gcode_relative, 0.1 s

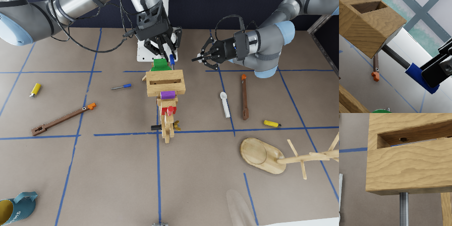R 400 52 309, 16 38 -91, 2 -92 -39, 27. L 383 152 279, 1 -93 -38, -71 -27 65, 0. Camera 807 5 703, -41 7 -91, 6 100 5

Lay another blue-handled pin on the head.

T2 G91 G1 X0.0 Y0.0 Z0.0 A0.0 B0.0 C0.0 S0.0
